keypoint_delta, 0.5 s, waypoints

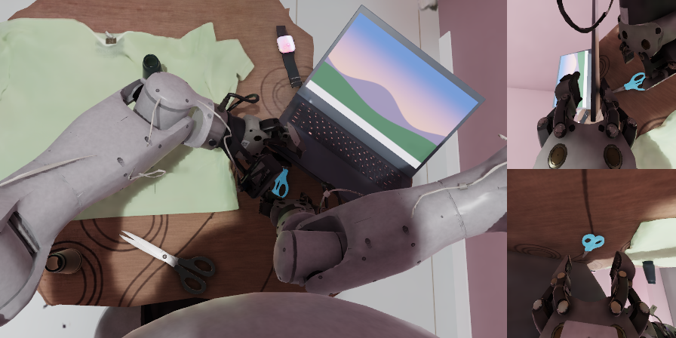R 200 764 102, 6 88 47, -100 5 3, 75. L 192 658 166, 94 31 -15, -35 79 -51, 33. Camera 831, 18 96 20, 98 -18 0

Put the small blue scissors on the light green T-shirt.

R502540523493500502502499498 L500500500502496502498504498
